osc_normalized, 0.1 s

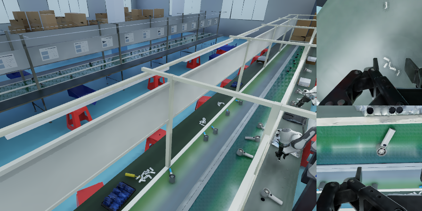R 345 -273 393, 45 1 -89, 2 100 2, 88. L 304 272 59, -16 -6 -99, 71 69 -15, 46. Camera 415 2119 1449, 54 -68 -49, -78 -62 0

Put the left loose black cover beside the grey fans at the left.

[0.000, 0.000, 0.000, 0.000, 0.000, 0.000, -1.00, 0.018, -0.088, 0.020, 0.007, -0.016, -0.047, -0.05]
